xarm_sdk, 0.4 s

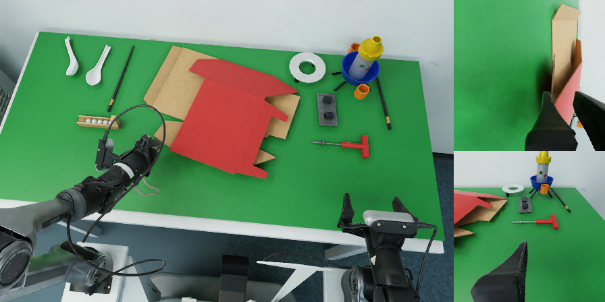R 168 -309 128, 93 -4 -37, -2 -100 5, 100. L 284 200 76, 74 -29 -60, 52 -32 79, 31. Camera -30 1 861, 38 2 -93, 7 -100 0
right.set_servo_cartesian([167.6, -309.2, 128.1, 172.5, -68.1, 5.7])
right.set_gripper_position(850)
left.set_servo_cartesian([284.4, 199.7, 75.5, 127.4, -5.0, 65.1])
left.set_gripper_position(264)

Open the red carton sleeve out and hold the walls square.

left.set_servo_cartesian([294.2, 194.2, 71.6, 126.9, -1.4, 66.3])
left.set_gripper_position(255)
